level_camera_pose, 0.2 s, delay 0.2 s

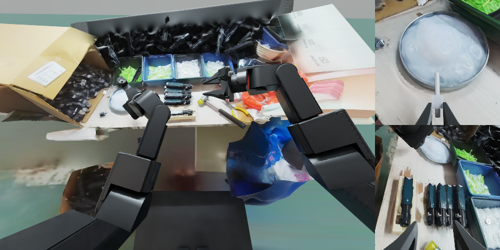R 65 376 365, -87 43 22, 2 -43 90, 36. L -216 464 360, -54 69 49, 66 -2 75, 10. Base. Camera 532, 0 87 50, 100 0 0
R516594341413543522502457590036 L446616340446569549566498575010 B500500500

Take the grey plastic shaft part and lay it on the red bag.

L452614340458565564584501555005
